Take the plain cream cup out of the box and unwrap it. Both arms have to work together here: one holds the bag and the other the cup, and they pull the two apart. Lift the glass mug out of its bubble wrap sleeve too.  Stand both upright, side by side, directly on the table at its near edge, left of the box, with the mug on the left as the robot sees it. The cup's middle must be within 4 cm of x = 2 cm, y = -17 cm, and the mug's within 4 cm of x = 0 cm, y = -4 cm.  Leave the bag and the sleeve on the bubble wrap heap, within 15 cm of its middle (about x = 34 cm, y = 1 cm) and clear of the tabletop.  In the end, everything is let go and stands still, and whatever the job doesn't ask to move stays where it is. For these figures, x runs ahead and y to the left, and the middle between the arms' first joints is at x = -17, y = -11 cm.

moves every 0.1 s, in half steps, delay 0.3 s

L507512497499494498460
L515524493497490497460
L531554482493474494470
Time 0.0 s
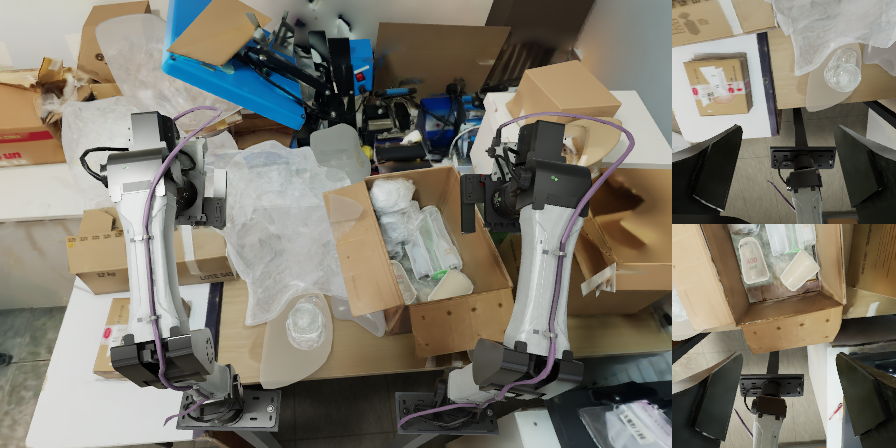C556 R578662357502588548600498499087 L440664361501589546600500498087

L547570472495462494494
L561586464496446491500
L564594467496434491500
L565604473498426490500
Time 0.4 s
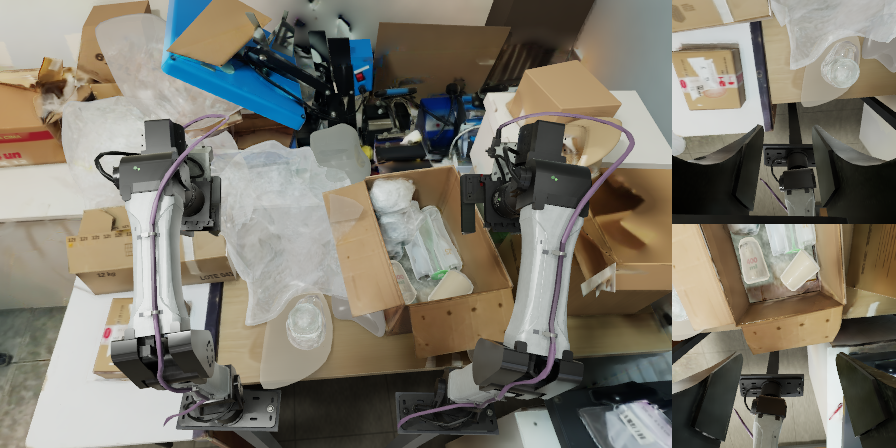C556 R578662357502588548600498499087 L443672359501592539600498503044

L566608477496422491500
L567610479498418490500
L568608481498416490500
L567608479500416489500
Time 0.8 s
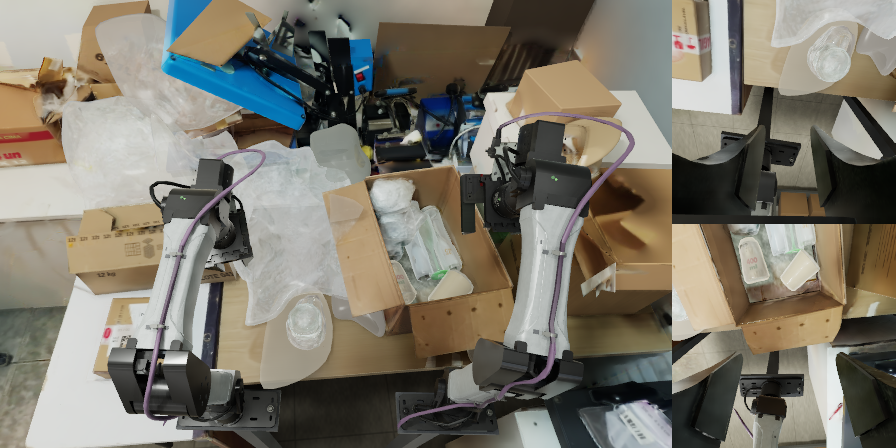C556 R578662357502588548600498499087 L453688352497595530597496523043

L569610478498416490500
L569616482497418488500
L568622485495422489500
L560632493493428490500
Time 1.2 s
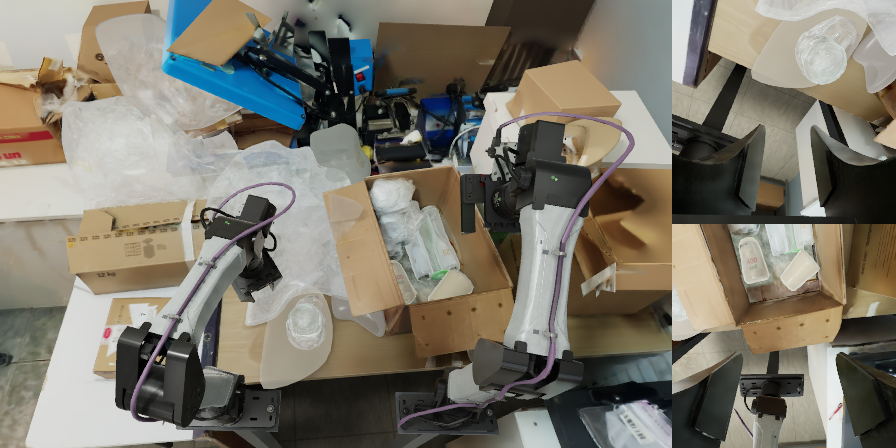C556 R578662357502588548600498499087 L466711344491598518582497557043

L556636499495434489500
L550630508498444490500
L547622512500452489500
L540590517501464488500
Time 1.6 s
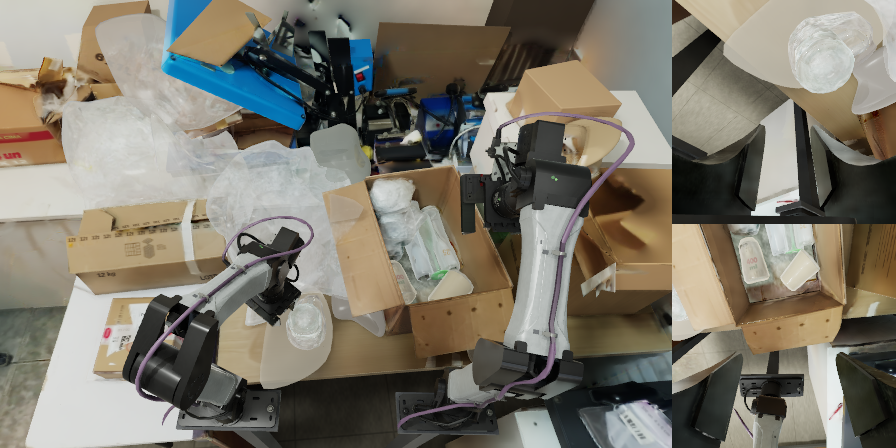C556 R578662357502588548600498499087 L476732340489599509559499581043

L533564514504472489500
L522530510505482491500
L513514501502490495500
L506506493497494497500
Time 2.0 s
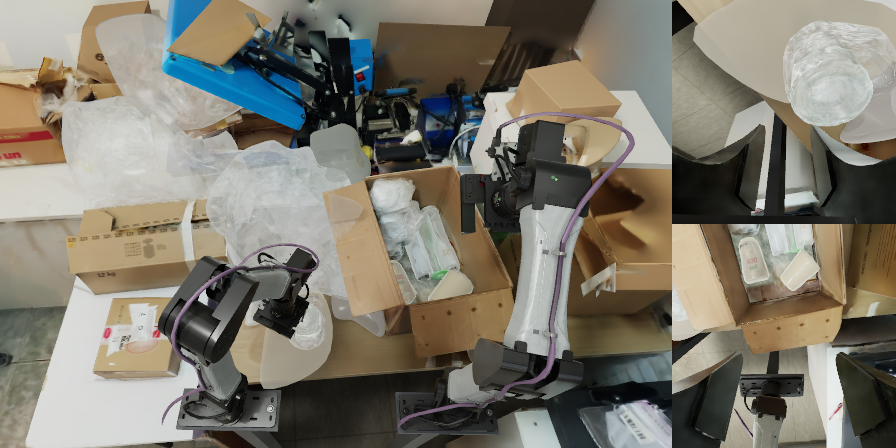C556 R578662357502588548600498499087 L481751340490599504541500591043

L502506484493496499500
L498506481491496500500
L497506479492496501500
L495506480492498501500
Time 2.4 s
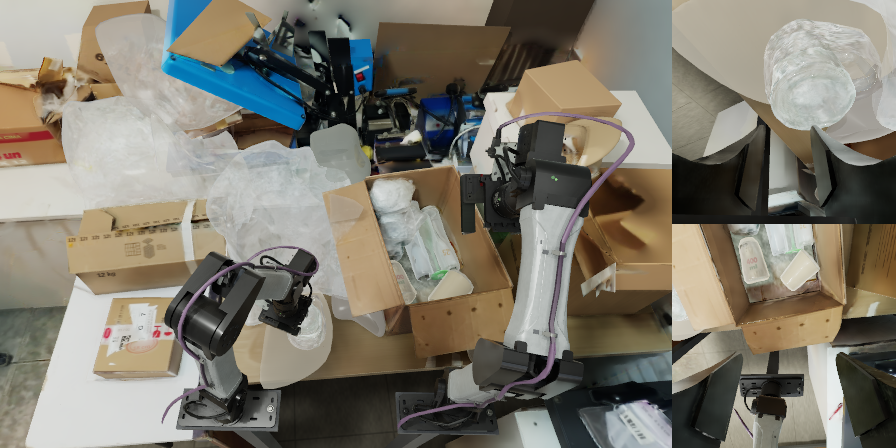C556 R578662357502588548600498499087 L484753343493599509537494593043

L496504482493500503500
L496504486495500502500
L495502489
L494500492
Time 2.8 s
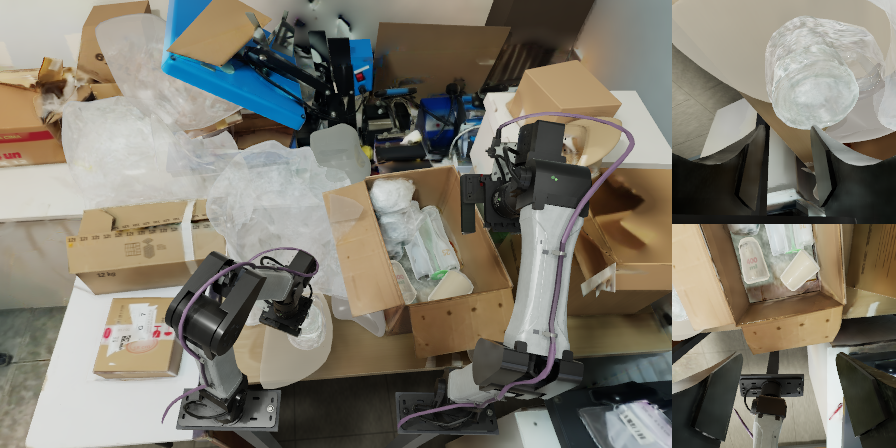C556 R578662357502588548600498499087 L484753342494600508535495593043

L495500494
L496500495
hold
hold
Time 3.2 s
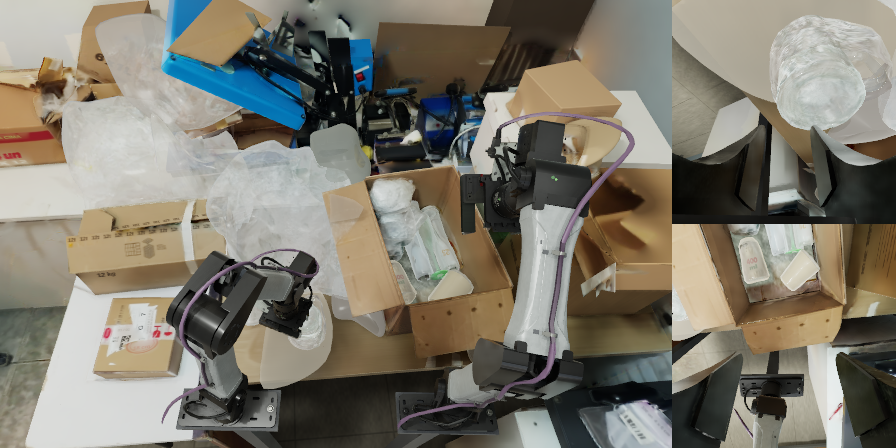C556 R578662357502588548600498499087 L484754341493600506535497593043

hold
hold
hold
hold
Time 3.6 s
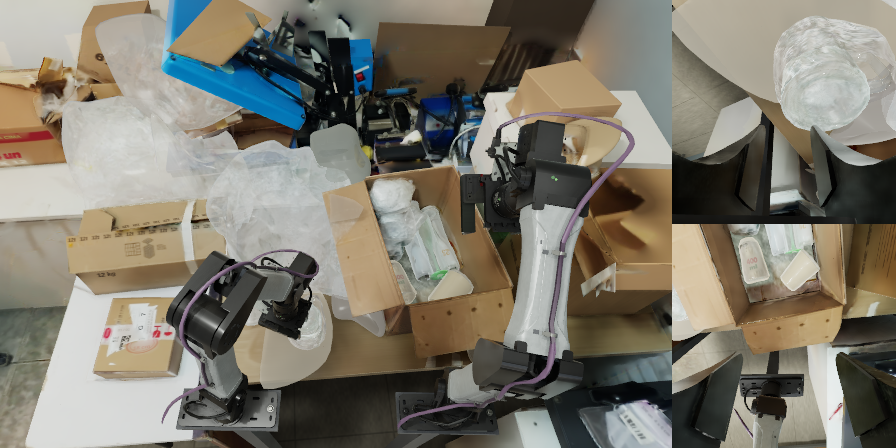C556 R578662357502588548600498499087 L483754340493600505535498593043

hold
hold
hold
hold
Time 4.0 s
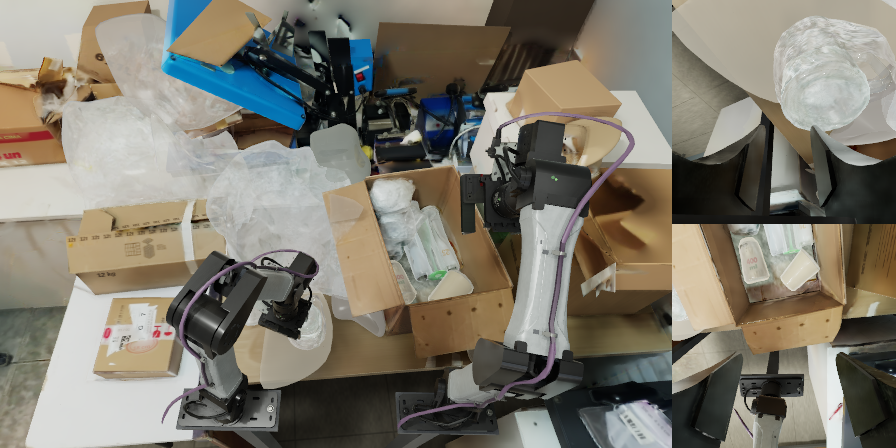C556 R578662357502588548600498499087 L483754340493600505535498593043

hold
hold
L500508500
L499516498
